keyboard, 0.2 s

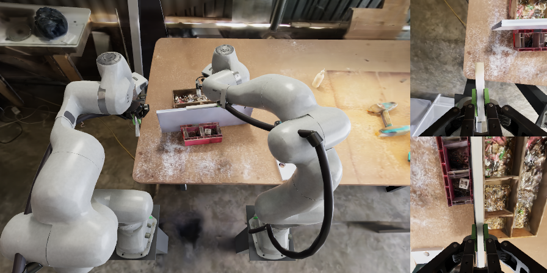R 85 1010 708, 0 100 1, -14 0 99, 13. L -264 884 533, 0 100 0, 99 0 15, 13. Camera 1229, 1 89 46, 100 -2 0

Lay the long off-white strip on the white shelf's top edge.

R> z22 L> x13
